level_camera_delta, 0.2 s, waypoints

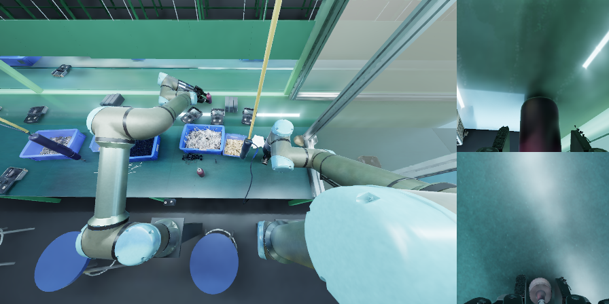R 212 736 318, 1 100 0, -40 1 -92, 27. L -154 711 794, 81 58 13, -16 0 99, 54. Camera 756, 0 89 45, 100 0 0

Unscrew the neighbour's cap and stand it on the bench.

R500500500500500500510 L479471497500500500501
